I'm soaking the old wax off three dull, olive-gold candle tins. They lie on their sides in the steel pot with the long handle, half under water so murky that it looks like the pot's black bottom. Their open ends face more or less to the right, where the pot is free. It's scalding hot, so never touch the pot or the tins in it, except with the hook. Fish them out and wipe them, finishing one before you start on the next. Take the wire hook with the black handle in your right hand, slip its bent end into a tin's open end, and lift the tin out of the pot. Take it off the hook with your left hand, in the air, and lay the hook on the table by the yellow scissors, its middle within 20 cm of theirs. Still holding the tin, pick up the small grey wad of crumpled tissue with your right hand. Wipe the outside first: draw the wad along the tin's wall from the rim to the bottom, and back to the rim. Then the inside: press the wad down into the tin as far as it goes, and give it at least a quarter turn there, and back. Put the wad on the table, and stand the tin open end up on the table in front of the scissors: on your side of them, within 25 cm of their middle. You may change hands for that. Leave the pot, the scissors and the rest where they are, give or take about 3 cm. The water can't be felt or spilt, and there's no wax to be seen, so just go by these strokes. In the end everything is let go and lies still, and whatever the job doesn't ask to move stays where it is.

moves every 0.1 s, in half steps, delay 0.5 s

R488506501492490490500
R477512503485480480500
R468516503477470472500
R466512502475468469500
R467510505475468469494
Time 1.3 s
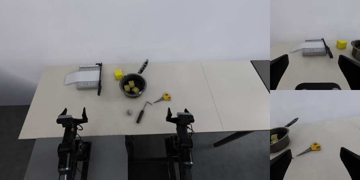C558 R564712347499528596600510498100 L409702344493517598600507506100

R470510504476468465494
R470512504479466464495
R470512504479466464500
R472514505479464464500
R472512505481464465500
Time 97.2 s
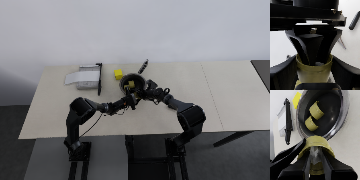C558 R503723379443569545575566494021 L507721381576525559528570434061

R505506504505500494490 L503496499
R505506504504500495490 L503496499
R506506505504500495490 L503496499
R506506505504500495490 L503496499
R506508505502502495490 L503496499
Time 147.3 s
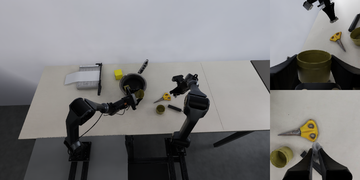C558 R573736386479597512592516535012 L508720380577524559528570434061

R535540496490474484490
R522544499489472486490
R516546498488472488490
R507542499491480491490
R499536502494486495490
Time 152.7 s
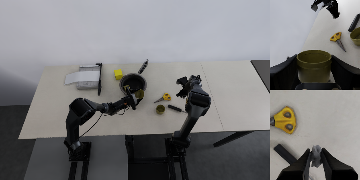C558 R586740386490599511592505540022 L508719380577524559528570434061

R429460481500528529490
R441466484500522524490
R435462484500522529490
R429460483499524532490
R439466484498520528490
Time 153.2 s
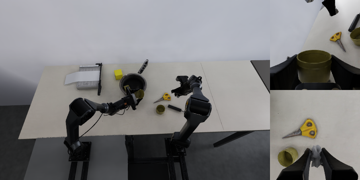C558 R573731383476595519596521516022 L508719380577524559528570434061

R435462484498522530490
R429458481497522531490
R439464484497518527490
R433460483495518531490
R428458480493518534490
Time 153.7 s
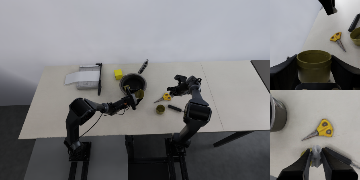C558 R561724380463590523593538500022 L508719380577524559528570434061

R439462484493516530490
R434460481490514533490
R428456480489514534490
R438462481490512531490
R434460481488512532490
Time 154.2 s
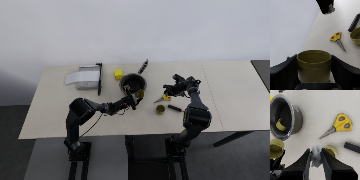C558 R550718378452583527584553487022 L508719380577524559528570434061

R428460480484512535490
R439466484487510529490
R439478485482506529490
R441488489479504528490
R447494491478502525490
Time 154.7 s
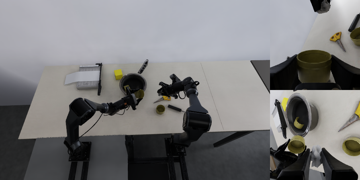C558 R537711375439574527570567475022 L508719380577524559528570434061

R456504495480502520490
R464508501485502513490
R468508503491502511490
R474508504492502507490
R480508506495504506490
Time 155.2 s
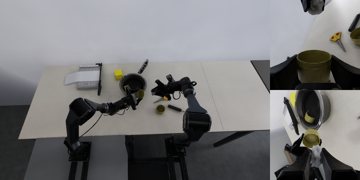C558 R526706373428565523556575463022 L508719380577524559528570434061

R481510507495504506490
R483510508495504506490
R481510507495504506490
R487508505496502505490
R490504502
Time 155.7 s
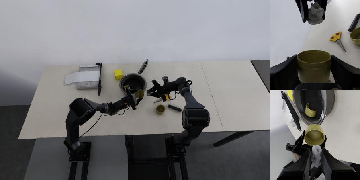C558 R520708373424562517551575457022 L508719380577524559528570434061

R495502502
R497500503
R497500503
R497500503
hold
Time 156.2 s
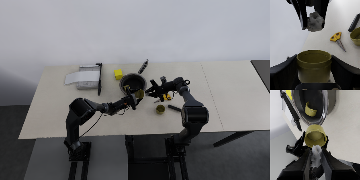C558 R517710374422561516549574455022 L508719380577524559528570434061

hold
hold
hold
hold
hold
hold
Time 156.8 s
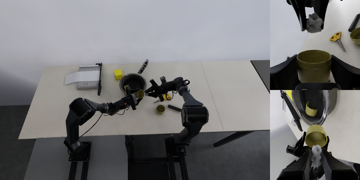C558 R516710374422560516548575454022 L508719380577524559528570434061

R508512526
R518524552
R520524557
R509530563
R494536563
R487532553
R481518529
R474506504
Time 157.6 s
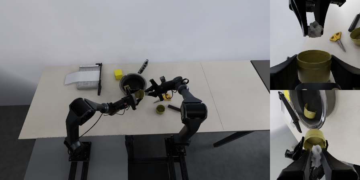C558 R517713378422561515548574452022 L508719380577524559528570434061

R477500496
R483500494
R481504498
R477508503
R474512504
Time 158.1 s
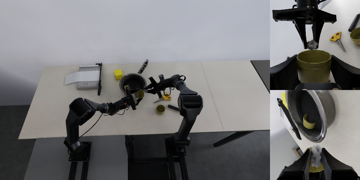C558 R516720387422561516547573451022 L508719380577524559528570434061

R472512503
R475508502
R478504501
R478502501
R478502501
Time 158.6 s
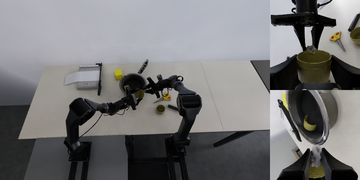C558 R513723388423561518547574452022 L508720380577525559528570434061

R478504501
R480502500
R483498499
R486494496
R487492494
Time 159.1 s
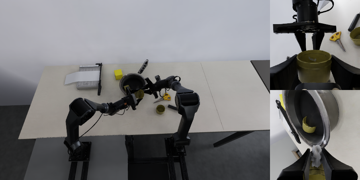C558 R511726389423561518547574451022 L508720380577525559528570434061

R489492495
R489492495
R492492494
R492494494
R494494493
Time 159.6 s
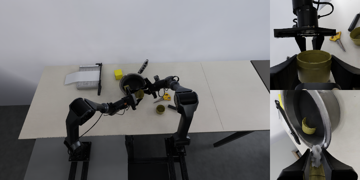C558 R509727390423561518547574451022 L508720380577525559528570434061

R494494493
R496496494
R496496494
R496496494
R496498494
R496498494
R498498495
R498498495
R497498497
R497498497
R497498497
R497498497
R497500497
R497500497
R497500497
hold
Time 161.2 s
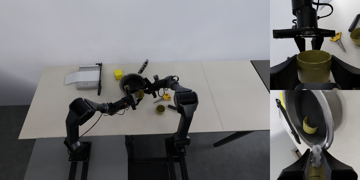C558 R508727390423561518548574453022 L508719380577524559528570434061

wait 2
R505492494
R511486490
R522478486
R529472485 L498504504
R532470482 L496508505
R532470484 L492514507
R531470481 L488518512496494505490
R531472481 L484520515496494505490
R531476481 L484520515496492505490
R532480482 L485518513496494505490
R535480481511498490490 L489512510497494503490
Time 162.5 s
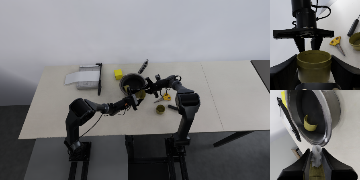C558 R512723389422560517548575453022 L511717378580521556527571435061

R538480480525492483490 L492506507
R523484473537488477490 L496502505
R518496490548494471490 L509488491503504497490
R513504499553500469490 L516482485505508498490
R511506505556502468490 L516484485505508498490
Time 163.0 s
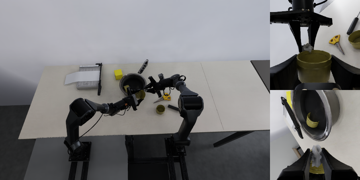C558 R516717386421559517547576455022 L510719378579523557527571435061

R509510513556504468490 L513484486505506498490
R504512520558504469490 L510486492503506497490
R501520536557504471490 L506488496
R501526551559506472490 L503492499
R501530566545512479490 L499496502
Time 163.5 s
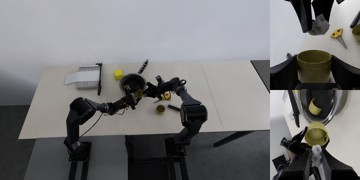C558 R512712373423562515559578479022 L506721382575526560529569434061

R505530572532518484490 L498498504
R507530571520520489490 L498498504
R519528565514522489490 L504498495
R520530564511520490490 L511492490
R520530562511520490490 L515488487504504495490
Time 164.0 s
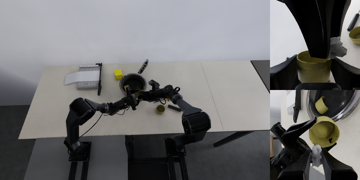C558 R505716368429566525569571510021 L508720380578525558527570434061

R520530564512520488490 L517484486506506496490
R521528564512522488490 L522480486507506494490
R527528567510524487490 L522476486509508495490
R528526565510522487490 L523474484507508494490
R528526565510522487490 L525472483507510494490
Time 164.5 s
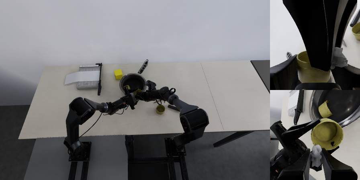C558 R501719371429564528569570515021 L505722382575528561529568433061

R528528565511522485490 L528470482508510493490
R528526563513522486490 L531466481508510493490
R531522562511522485490 L533464480510512492490
R534522561479552502490 L535462476510512492490
R535520559448580518490 L538462475510512492490
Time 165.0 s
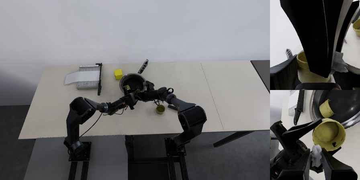C558 R498721371428564528569571516021 L503724383573530562529568433061

R535520558422602531490 L538462475510512492490
R538524557412610535490 L537460477511512490490
R539526555407612537490 L537458477511512490490
R542532554405612536490 L536458479511512490490
R543534555405612536490 L530460483511510490490
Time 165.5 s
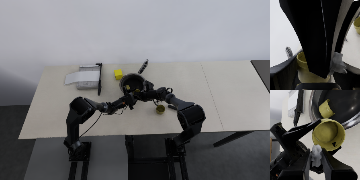C558 R497721372428563529567574506021 L502725384572531562529568432061

R543534555407610535490 L525460487511508490490
R544536553419600529490 L525458489511508490490
R543538550428590524490 L524460491511508490490
R545540551451570511490 L519464493510506492490
R550542553470556499490 L508472501511504496490
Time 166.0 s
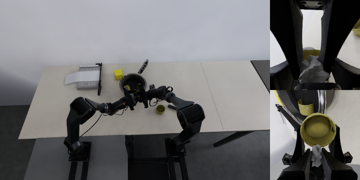C558 R496719373427562530523564426021 L504726382573531561528568432061

R550544553513516477490 L508472501510504498490
R552544554552482458490 L508472501510504498490
R552544554584454441490 L508472501510504498490
R550544553600438433490 L508474501510502498490
R550544555606434430490 L508480501510502498490
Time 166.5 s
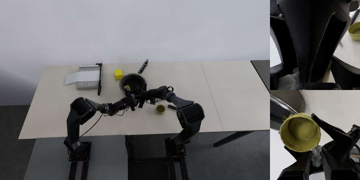C558 R495718373426560529478520404021 L506724380575529559529566431061

R550542555607434428490 L505484504507502499490
R550540555608434430490 L499490506
R553540552619422422490 L502494501
R553544548614422422490 L506500492
R554542546605432427490 L508504486
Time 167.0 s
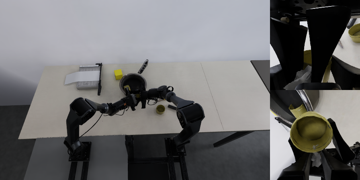C558 R495718373425560529512555417021 L507722380576527559528568432061

R554544546585450438490 L510508483498506504490
R553542548569466445490 L512510479498506504490
R554540551552482453490 L514510478497508503490
R555540549544488456490 L515512476493508501490
R555540549539492458490 L515512476494508499490
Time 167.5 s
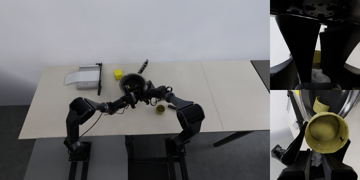C558 R495718374425559531552581472021 L505720383575524562532569435061

R555540549535494461490 L516512474494508499490
R555540549533496460490 L516512474494508499490
R555542549533496460490 L516512474494508499490
R555540549533496462490 L516512474494508499490
R554540551533496462490 L515512476493508501490
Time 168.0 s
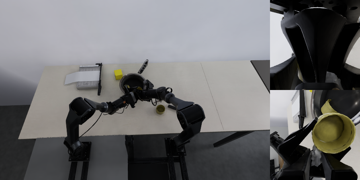C558 R495719374425558531561579498021 L505719384574523563531572437061

R554540551533498462490 L515512476493508501490
R554540551533498462490 L515512476491508500490
R554542551533498462490 L515512476491508500490
R554540551533498462490 L515512476492508499490
R555540549533498462490 L515512476492508499490
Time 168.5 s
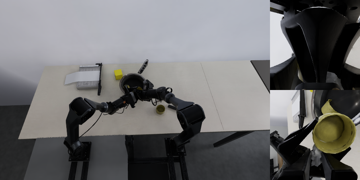C558 R495719374425558530561579499021 L505719384574523563531572437061

R500500500500500500490 L515512476493506501490
L515512476494506499490
R506506507 L515512476494508499490
R507508510504500495490 L514512478494506499490
R507508510504500495490 L514512480494506499490
R507508510505500494490 L514512480494506499490
R507508510505500494490 L514512480494506499490
R510508507505500494490 L514512480494506499490
R514510504505500494490 L514512480494506499490
R520508500505500494490 L513512482494506499490
